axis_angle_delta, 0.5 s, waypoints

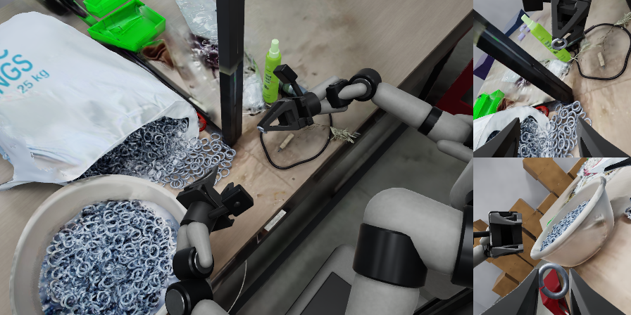R 430 -1 190, 31 95 5, 66 -17 -73, 24. L 404 173 220, 33 -91 -24, -74 -9 -67, 46. Camera 98 488 1019, 34 -40 -85, -76 -65 0

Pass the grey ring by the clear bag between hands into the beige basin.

right position: -1.4 4.7 3.2; rotation: 0.93 -0.11 0.34 22.2; gripper: 1.8
left position: 0.0 -8.9 0.1; rotation: -0.87 -0.36 -0.34 15.4; gripper: 4.6
